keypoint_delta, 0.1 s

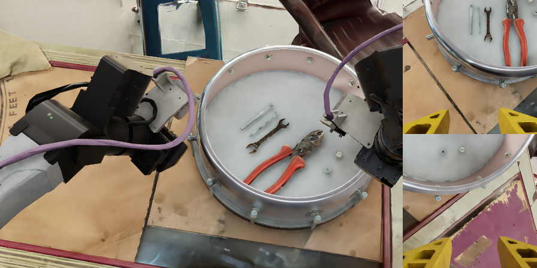R 265 658 329, 23 92 32, 59 -39 71, 40. L -71 672 368, 44 80 40, 68 0 -74, 40. Camera 888, -2 87 49, 100 3 0

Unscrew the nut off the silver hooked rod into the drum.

done
